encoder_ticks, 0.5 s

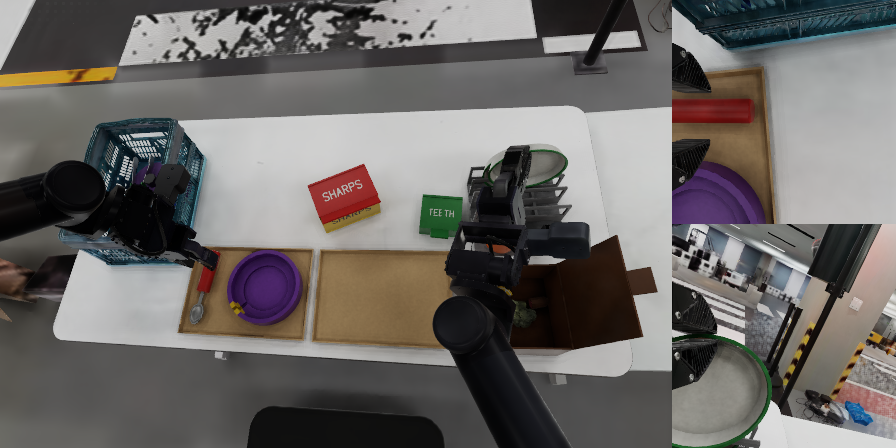R joints -2 -30 23 -93 -96 -41 -18, 558 -409 201, 90 -38 -21, -33 -31 -89, 5. L joints -84 41 -117 -80 138 42 40, 419 225 68, 1 -1 -100, -13 -99 1, 42. Camera 143 -205 858, 41 16 -90, 4 -99 -16
2020,1711,2313,990,959,1585,1848,5,1088,2510,717,1133,3617,2521,2506,42

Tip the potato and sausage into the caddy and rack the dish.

2004,1745,2318,1073,938,1592,1917,0,1088,2510,717,1133,3617,2521,2506,43
